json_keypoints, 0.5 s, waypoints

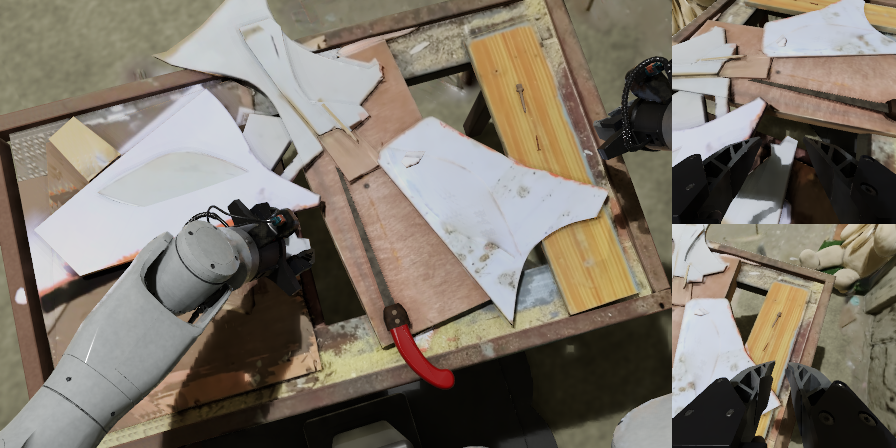R 372 -431 147, 41 14 -90, 32 -95 -1, 18. L 352 18 45, 18 -52 -83, -94 -33 0, 51. Camera 142 17 1100, 20 -5 -98, -27 -96 0
{"right": {"points": [321.9, -448.6, 254.7, 365.6, -413.4, 147.0, 377.6, -449.3, 146.8]}, "left": {"points": [330.5, 80.7, 145.6, 319.0, 6.5, 45.5, 385.6, 30.1, 45.4]}}

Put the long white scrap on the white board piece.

{"right": {"points": [322.1, -448.4, 254.8, 365.8, -413.4, 147.0, 377.7, -449.1, 146.8]}, "left": {"points": [326.4, 79.6, 129.1, 316.1, 5.6, 28.8, 382.3, 30.5, 28.5]}}
